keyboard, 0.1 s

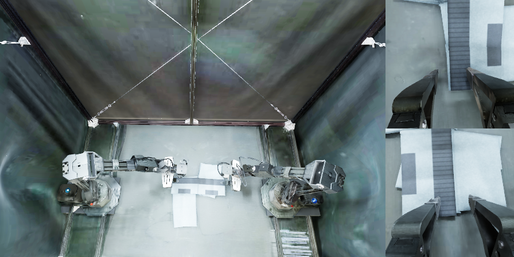R 178 1203 309, -63 78 4, 8 1 100, 36. L -57 1205 320, 46 89 0, -2 1 -100, 37. Camera 1247, 2 89 45, 100 -2 0

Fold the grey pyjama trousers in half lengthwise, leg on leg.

R> f2 L> f2
